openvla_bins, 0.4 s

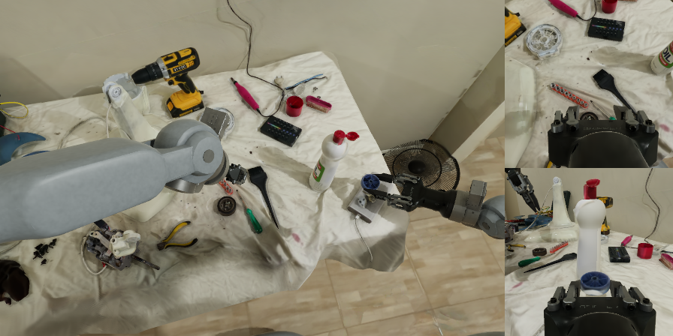R 310 39 858, -85 -25 46, 47 -76 45, 45. L -53 13 769, 15 12 98, 94 30 -18, 56. Camera 846, 0 -51 -86

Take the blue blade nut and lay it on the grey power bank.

167 122 142 127 127 127 0 128 128 128 128 128 128 143
